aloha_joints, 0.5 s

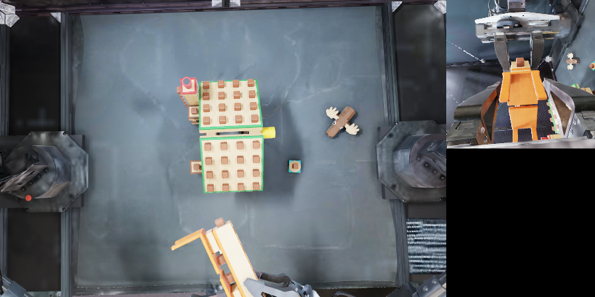R joints 47 8 13 -96 76 24, -183 -19 329, 45 89 0, -2 1 -100, 31. L joints -50 13 7 93 76 -21, -217 16 329, 42 -91 -1, -2 1 -100, 63. Camera -8 15 856, 7 1 -100, -3 -100 -1
[-0.879, 0.224, 0.126, 1.631, 1.331, -0.371, 0.96, 0.828, 0.145, 0.222, -1.675, 1.334, 0.412, 0.48]

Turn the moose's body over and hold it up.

[-0.952, 0.208, 0.170, 1.584, 1.354, -0.456, 0.99, 0.828, 0.145, 0.222, -1.676, 1.331, 0.412, 0.00]
